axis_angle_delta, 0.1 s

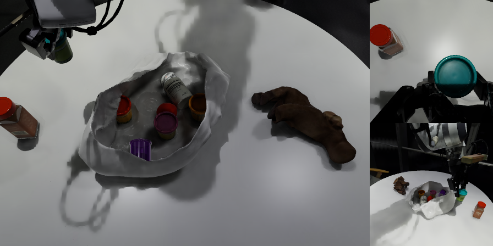R 652 -182 185, -15 -37 -92, -93 36 1, 50. Camera 1008 52 563, -46 0 -89, -1 100 0

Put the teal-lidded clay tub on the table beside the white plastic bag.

position: -2.0 -4.3 -0.3; rotation: -0.46 -0.02 0.89 1.7; gripper: 1.0
